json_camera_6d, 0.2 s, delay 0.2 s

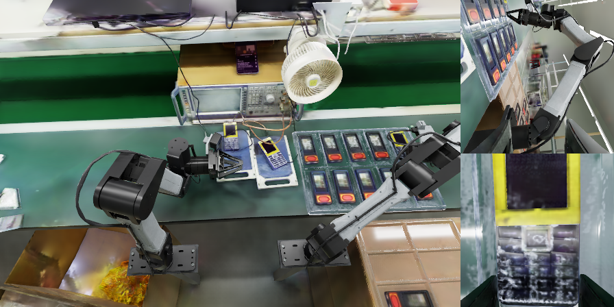R 654 9 936, -5 16 99, 100 0 5, 58. L 24 34 781, 100 -2 3, 2 -37 -93, 39. Camera 842, -2 -51 -86
{"right": {"position": [0.654, 0.009, 0.936], "rotation": [-0.012, -0.987, 0.163, 0.999, -0.003, 0.054], "gripper": 0.058}, "left": {"position": [0.024, 0.034, 0.781], "rotation": [-0.028, -0.930, 0.367, 0.025, -0.368, -0.930], "gripper": 0.039}}

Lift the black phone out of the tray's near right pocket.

{"right": {"position": [0.660, 0.030, 0.864], "rotation": [-0.060, -0.998, 0.000, 0.998, -0.060, 0.021], "gripper": 0.058}, "left": {"position": [0.024, 0.035, 0.781], "rotation": [-0.027, -0.930, 0.366, 0.025, -0.367, -0.930], "gripper": 0.040}}
